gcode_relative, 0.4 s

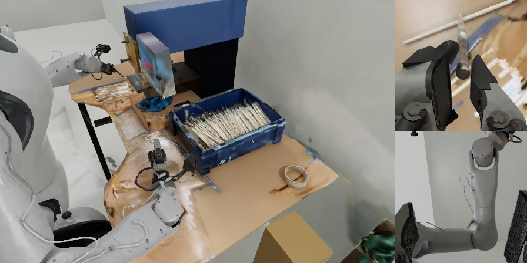R 373 -93 146, 25 94 24, -2 25 -97, 63. L 390 648 98, 58 60 -56, 72 -69 0, 7. Camera 212 -709 751, 35 67 -66, 88 -47 0

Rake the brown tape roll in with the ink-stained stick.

T1 G91 G1 X0.0 Y0.0 Z0.0 A0.0 B0.0 C0.0 S64.1
T2 G91 G1 X-16.4 Y-17.6 Z-2.1 A-0.7 B0.6 C0.0 S0.0
